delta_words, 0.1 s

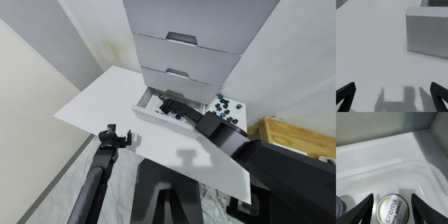R -26 598 414, -54 66 52, 61 -12 78, 50. L -252 513 178, -9 54 84, 99 15 1, 99. Base. Camera 655, 2 86 51, 100 -3 0

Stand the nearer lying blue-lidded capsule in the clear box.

R left 2 up 3 near 1 tipright 1 open 1 L right 0 tipaway 0 B500500500
